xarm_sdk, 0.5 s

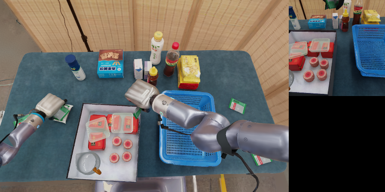R 427 -42 247, -19 17 -97, 68 74 0, 2, tips -17 91 112, -32 101 126, -34 80 85, -48 80 71, -62 79 58. L 526 351 42, 9 15 -98, 82 -57 -1, 73, tips -6 78 132, 8 140 143, 19 78 94, 34 77 79, 51 79 68. Camera 199 -22 831, 41 -7 -91, -12 -99 2
right.set_servo_cartesian([427.4, -41.8, 246.9, -180.0, -14.7, 137.4])
right.set_gripper_position(18)
right.move_thumb(-16.8, 90.6, 112.4)
right.move_index(-32.1, 101.3, 125.9)
right.move_middle(-34.5, 80.2, 85.3)
right.move_ring(-48.3, 80.1, 71.0)
right.move_little(-61.5, 79.2, 57.6)
left.set_servo_cartesian([526.0, 350.9, 41.9, -179.2, -10.0, 55.2])
left.set_gripper_position(605)
left.move_thumb(-5.5, 78.5, 132.4)
left.move_index(7.8, 139.7, 142.5)
left.move_middle(19.2, 78.1, 94.5)
left.move_ring(34.2, 77.2, 78.9)
left.move_little(50.9, 78.9, 68.4)

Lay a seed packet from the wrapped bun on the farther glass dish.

right.set_servo_cartesian([429.1, 19.7, 227.1, -179.7, -15.0, 153.9])
right.set_gripper_position(1)
right.move_thumb(-16.9, 90.6, 112.5)
right.move_index(-32.4, 102.2, 126.4)
left.set_servo_cartesian([526.0, 351.0, 42.0, -179.2, -10.0, 55.2])
left.set_gripper_position(653)
left.move_thumb(-5.5, 79.1, 131.9)
left.move_index(7.8, 138.9, 142.6)
left.move_middle(19.2, 78.1, 94.4)
